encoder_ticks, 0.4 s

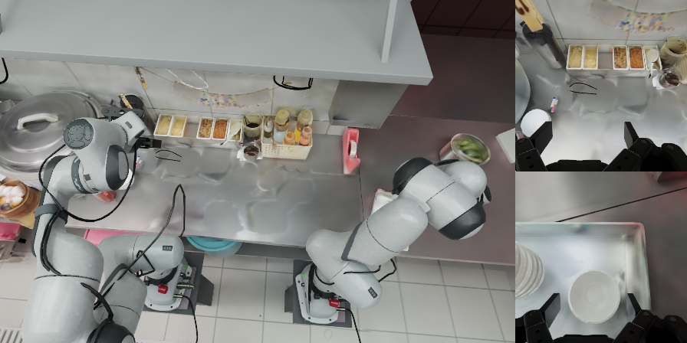R joints -46 28 -10 -119 30 125 -152, 333 -682 41, 13 43 -90, 95 -30 -1, 82. L joints 6 -64 6 -160 1 126 9, 353 366 416, 51 0 -86, 0 -100 -1, 88. Camera -151 -48 1221, 47 2 -88, 7 -100 2
1522,2371,1929,697,2395,3469,315,82,2118,1320,2114,224,2061,3484,2145,88

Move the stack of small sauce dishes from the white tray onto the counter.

1518,2386,1939,698,2394,3494,311,82,2118,1320,2114,224,2061,3484,2145,88
